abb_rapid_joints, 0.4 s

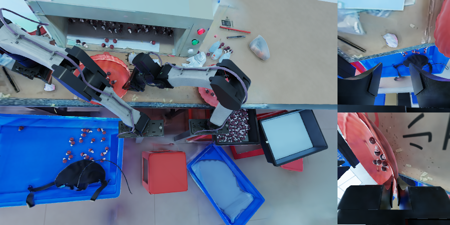R joints 58 105 58 -3 -8 82, 191 241 62, 23 61 -76, -28 -71 -65, 6. L joints 61 128 121 -81 5 78, 195 560 122, 9 -1 -100, -30 -95 -2, 65. Camera -116 205 827, 23 -20 -95, -6 -98 19
T_ROB_R: MoveAbsJ [57.8,105.2,58.1,-2.8,-7.7,81.7], vmax, fine, tool0;
T_ROB_R: g_MoveTo 6.0;
T_ROB_L: MoveAbsJ [60.5,128.2,121.0,-80.7,4.7,78.4], vmax, fine, tool0;
T_ROB_L: g_MoveTo 64.6;

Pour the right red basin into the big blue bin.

T_ROB_R: MoveAbsJ [57.7,102.2,58.7,-3.8,-7.8,81.7], vmax, fine, tool0;
T_ROB_R: g_MoveTo 0.0;
T_ROB_L: g_MoveTo 65.1;
